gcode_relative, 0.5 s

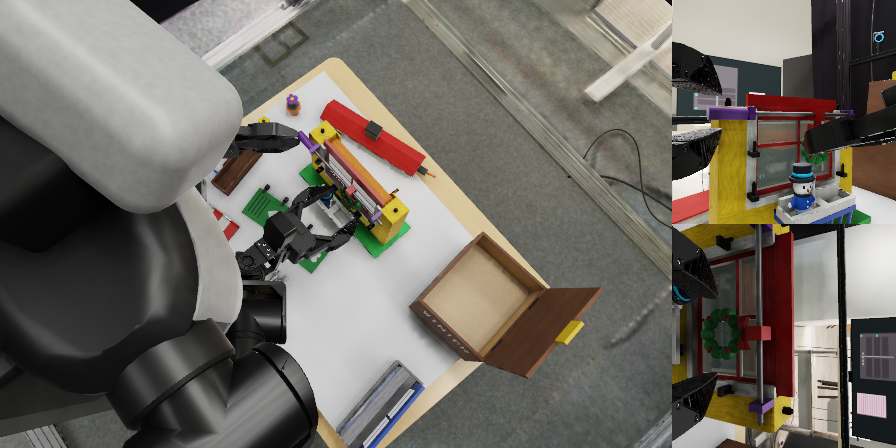R 315 -13 147, 94 3 -35, 3 -100 0, 74. L 312 147 193, 79 -61 0, 0 0 -100, 33. Camera 117 -236 1142, 15 19 -97, 78 -62 0

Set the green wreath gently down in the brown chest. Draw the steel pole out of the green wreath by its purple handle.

T1 G91 G1 X12.1 Y1.2 Z-3.4 A-0.1 B-0.1 C0.2 S74.5
T2 G91 G1 X9.0 Y-8.0 Z-0.2 A0.0 B0.0 C0.0 S33.1
